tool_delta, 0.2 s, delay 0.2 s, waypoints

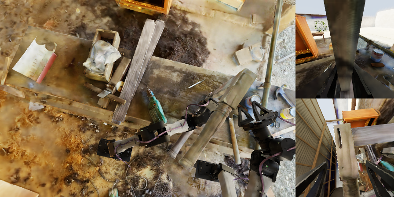R 412 703 128, -35 4 94, -6 100 -7, 88. L 381 969 233, 60 12 79, 79 1 -61, 27. Camera 1138, 0 97 23, 100 0 0

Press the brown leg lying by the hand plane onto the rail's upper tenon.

R487486480506493482501 L530500497499508493494
